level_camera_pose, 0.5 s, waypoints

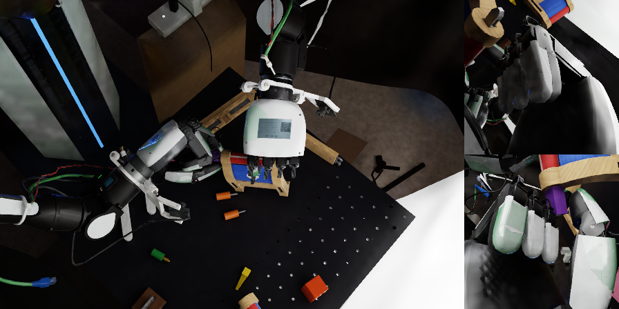R -24 823 350, 65 71 27, -38 61 -70, 0, tips 38 78 64, 39 53 72, 23 74 4, 40 72 -8, 55 70 -19. L 42 776 338, -40 92 -4, 0 -4 -100, 16, tips 18 -92 79, 18 -48 81, 14 -73 18, 31 -73 7, 48 -74 -3. Camera 913, 0 91 41, 100 0 0
R494706337565571527462561430000t500500500i500500500m500500500r500500500l500500500 L510694334460592496500496400016t500500500i500500500m500500500r500500500l500500500

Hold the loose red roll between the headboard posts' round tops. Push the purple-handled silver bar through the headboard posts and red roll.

R490706341563573528460561431000t500501500i500499500m500500501 L511695335460592496500496400000
